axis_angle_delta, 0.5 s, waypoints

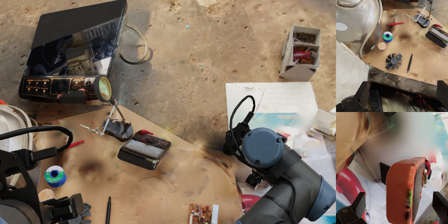R 469 -326 130, 25 -36 -90, 51 -74 44, 88. L 376 190 437, 49 -1 -87, 0 -100 1, 88. Camera 105 57 1030, 55 -17 -82, -29 -96 0

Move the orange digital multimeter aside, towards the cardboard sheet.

right position: 0.1 -0.3 -0.7; rotation: -0.13 -0.17 0.98 0.3; gripper: 3.0
